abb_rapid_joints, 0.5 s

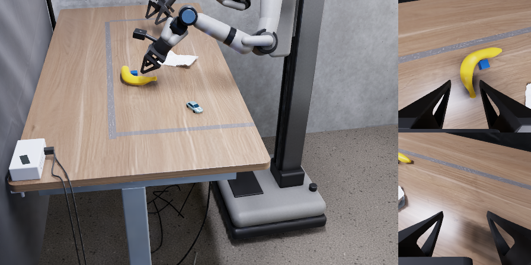R joints 11 34 17 -143 27 74 -18, 519 -241 83, 70 25 -67, 34 -94 0, 89. L joints -13 27 1 -116 22 78 -15, 605 233 75, 60 -19 -78, -29 -96 1, 57. Torso joints 704. Base. Camera 734 1795 806, -17 -82 -55, -98 21 0
T_ROB_R: MoveAbsJ [10.7,34.3,17.1,-143.2,27.3,73.9,-18.0], vmax, fine, tool0;
T_ROB_R: g_MoveTo 89.0;
T_ROB_L: MoveAbsJ [-12.9,27.2,0.8,-116.0,21.6,77.8,-14.5], vmax, fine, tool0;
T_ROB_L: g_MoveTo 57.4;
Set_torso [704.4];
Set_base [0.0,0.0,0.0];

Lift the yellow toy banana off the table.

T_ROB_L: MoveAbsJ [-14.4,26.7,-0.3,-114.4,21.3,77.5,-14.5], vmax, fine, tool0;
T_ROB_L: g_MoveTo 58.9;
Set_base [0.1,0.0,0.0];
